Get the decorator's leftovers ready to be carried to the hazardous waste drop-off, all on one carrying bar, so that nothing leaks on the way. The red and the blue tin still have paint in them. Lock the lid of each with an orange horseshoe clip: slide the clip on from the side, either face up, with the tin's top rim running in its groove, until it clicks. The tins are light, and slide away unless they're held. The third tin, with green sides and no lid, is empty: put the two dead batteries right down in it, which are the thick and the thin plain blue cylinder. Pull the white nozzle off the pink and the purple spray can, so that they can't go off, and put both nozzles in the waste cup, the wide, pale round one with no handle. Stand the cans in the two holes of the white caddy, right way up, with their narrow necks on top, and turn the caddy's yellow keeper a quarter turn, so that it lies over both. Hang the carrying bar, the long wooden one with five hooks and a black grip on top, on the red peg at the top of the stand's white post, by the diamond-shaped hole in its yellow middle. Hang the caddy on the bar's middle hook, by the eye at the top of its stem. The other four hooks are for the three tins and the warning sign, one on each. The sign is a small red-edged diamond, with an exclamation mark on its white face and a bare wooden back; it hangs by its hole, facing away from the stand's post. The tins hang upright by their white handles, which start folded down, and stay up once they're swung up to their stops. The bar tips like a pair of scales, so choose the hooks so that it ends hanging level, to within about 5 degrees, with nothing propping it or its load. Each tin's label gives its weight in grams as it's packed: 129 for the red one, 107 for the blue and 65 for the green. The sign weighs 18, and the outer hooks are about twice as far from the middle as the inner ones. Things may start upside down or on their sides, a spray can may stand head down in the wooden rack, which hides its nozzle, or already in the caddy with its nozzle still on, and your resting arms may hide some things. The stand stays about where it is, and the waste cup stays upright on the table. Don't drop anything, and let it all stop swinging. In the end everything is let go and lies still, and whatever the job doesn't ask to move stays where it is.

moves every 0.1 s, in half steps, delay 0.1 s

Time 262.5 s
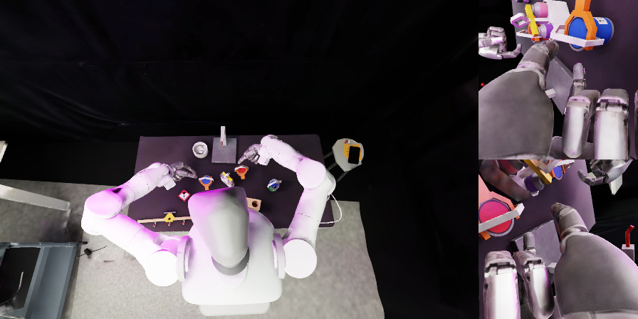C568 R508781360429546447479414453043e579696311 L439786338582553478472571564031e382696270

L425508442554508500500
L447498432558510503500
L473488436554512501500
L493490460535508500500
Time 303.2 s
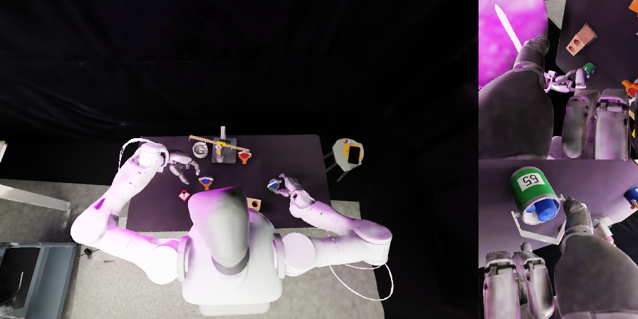C568 R562795331461591517459500409078e623704258 L449743325532575442555536576053e378701265

R479546506
R479542506
R489524503
R496506499
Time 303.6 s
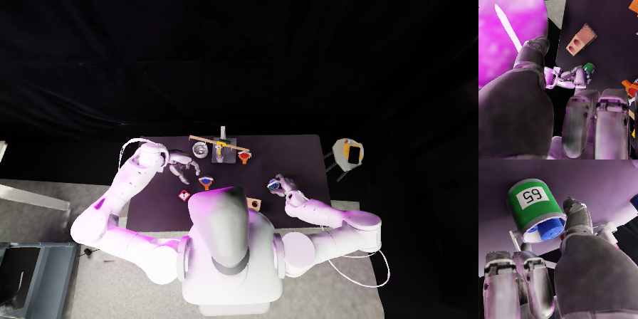C568 R559803332461591517460500408078e621707266 L449743325532575442555536576053e378701265

hold
hold
R500500500502500501460
R500500500502500501460
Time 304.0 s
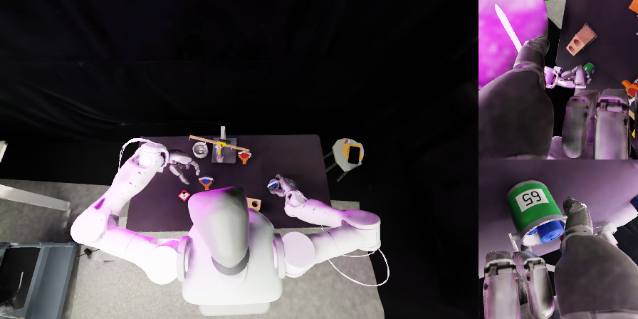C568 R559803332461590517460500409058e621707266 L449743325532575442555536576053e378701265

R500502500500498500460
R500502500500498500460
R501500498500500500460
hold
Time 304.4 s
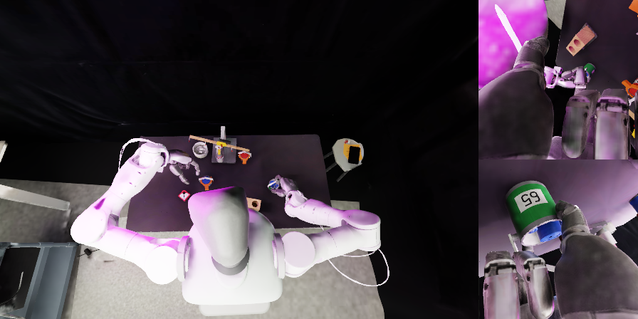C568 R559803332461590517460500408057e621707266 L449743325532575442555536576053e378701265

hold
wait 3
R498472499 L521504515510504501524
R498444499500498500490 L543506532520508502524
R473426500503478503490 L570516540519508487513
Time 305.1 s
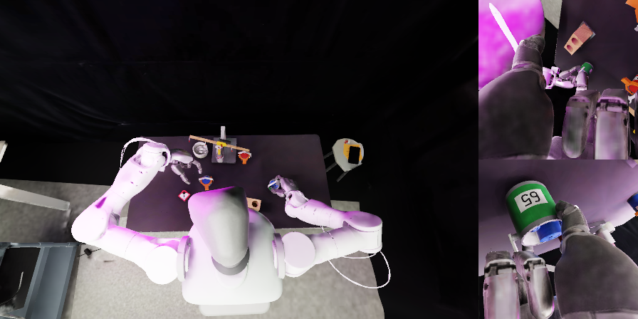C568 R557795331460590516464500407057e622705262 L455744330531579448558528577076e380702269

R446422499506460508490 L586528542515506471500
R430418496510448509490 L587536524505502462500
R421414493510442509490 L586536507496500457500
R414418493512440510490 L564530494493498467500
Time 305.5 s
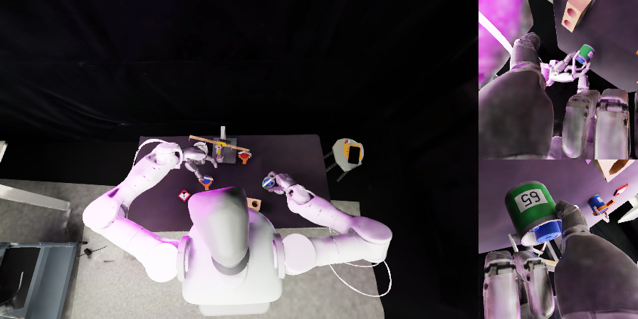C568 R544780330452587505497504400057e623702259 L471750334550571450563511577077e383705276

R409426492514442510490 L544522486492500477500
R403432488516442509490 L521510492495500488500
R400436487516442509490 L507504498
R398440484518442510490
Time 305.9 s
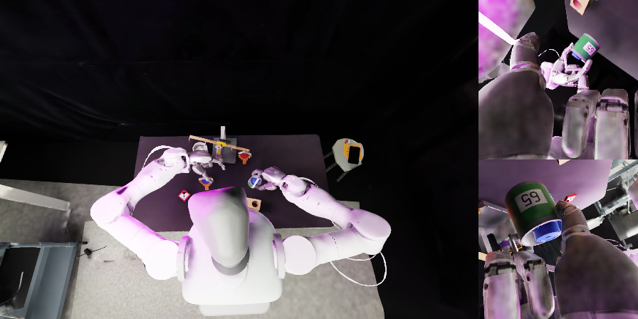C568 R524766327446584492538515409057e621701267 L476753333556564448564507577077e385709279

R396442484518442510490
R394444485519442508490 Le499512496
R391446486521442508490 Le497514495
R408464493521450508490
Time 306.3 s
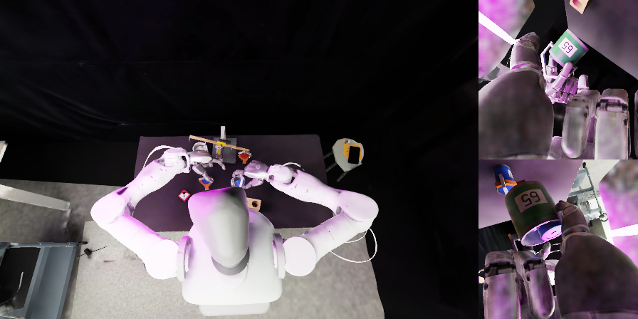C568 R502754325447583480571530436057e612700284 L477753333557564448564507577077e385710279

R423480500522458509490
R443500508521470506490
R459512513519480506490
R479508506510490503490
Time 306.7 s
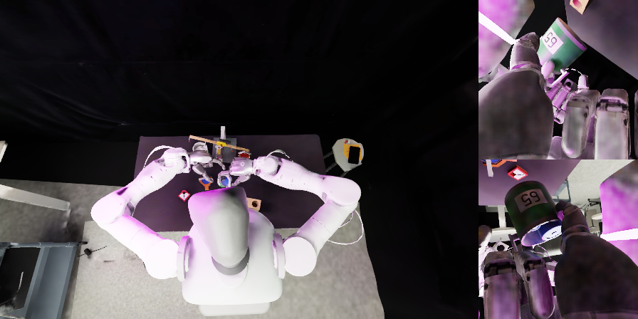C568 R489753327448583481581542460057e602701296 L477753333557564448564507577077e385710278

R494502498
R498498499
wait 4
L512516487
L526530476
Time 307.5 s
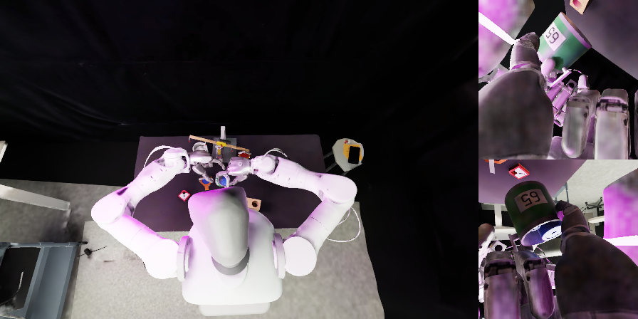C568 R488753326448583481582542461057e600701298 L478754332556564448564507577077e385711278

L528534475501500498500
L526530476
L515516486
L505504497
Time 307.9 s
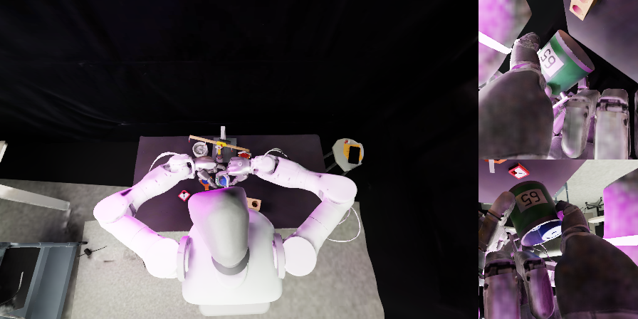C568 R488753326448583481582542461057e600701298 L482760327557563448564506577077e385713279

hold
hold
hold
L500500500501500498460
L500500500501500498460
